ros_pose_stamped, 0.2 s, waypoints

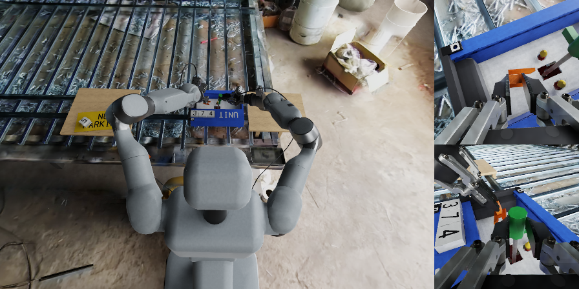R 730 -26 186, 35 89 -31, 93 -37 -3, 22. L 726 70 156, 56 -18 -81, -31 -95 0, 15. Camera -197 8 1206, 51 -1 -86, 2 -100 3
right_pose: {position: {x: 0.7301, y: -0.0263, z: 0.1857}, orientation: {x: -0.675, y: -0.444, z: -0.480, w: 0.341}}
right_gripper: {position: 0.0224}
left_pose: {position: {x: 0.7263, y: 0.0697, z: 0.1556}, orientation: {x: 0.939, y: -0.151, z: 0.305, w: 0.049}}
left_gripper: {position: 0.0152}

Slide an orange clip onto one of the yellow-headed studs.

right_pose: {position: {x: 0.7300, y: -0.0265, z: 0.1857}, orientation: {x: -0.675, y: -0.444, z: -0.480, w: 0.342}}
right_gripper: {position: 0.0000}
left_pose: {position: {x: 0.7159, y: 0.0513, z: 0.1485}, orientation: {x: 0.957, y: -0.098, z: 0.272, w: 0.030}}
left_gripper: {position: 0.0000}
